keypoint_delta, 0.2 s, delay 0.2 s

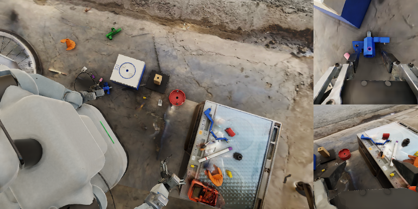R 111 878 -191, 55 57 61, 74 0 -67, 101. L -386 1219 240, 30 87 39, 17 35 -92, 49. Camera 1253, 0 99 11, 100 0 0

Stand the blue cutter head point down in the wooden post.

L499499502499499504501502495
